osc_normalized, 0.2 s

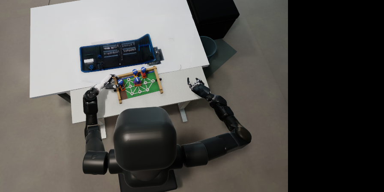R 443 -341 152, 91 18 -39, -5 95 32, 54, tips -34 80 169, -36 151 179, -33 94 115, -52 95 113, -70 99 108. L 476 130 110, -6 -95 -32, 100 -5 -4, 30, tips 3 88 165, 5 141 177, 14 99 112, 32 102 111, 50 107 111. Camera 25 -5 1151, 31 -2 -95, -8 -100 -1

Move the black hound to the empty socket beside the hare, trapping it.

[0.000, 0.000, 0.000, 0.000, 0.000, 0.000, -0.37, 0.000, 0.000, 0.000, 0.000, 0.000, 0.000, 0.000, 0.000, 0.000, 0.000, 0.000, 0.000, 0.000, 0.000, 0.000, -0.003, -0.009, 0.073, 0.000, 0.000, 0.000, 1.00, 0.000, 0.000, 0.000, 0.000, 0.000, 0.000, 0.000, 0.000, 0.000, 0.000, 0.000, 0.000, 0.000, 0.000, 0.000]
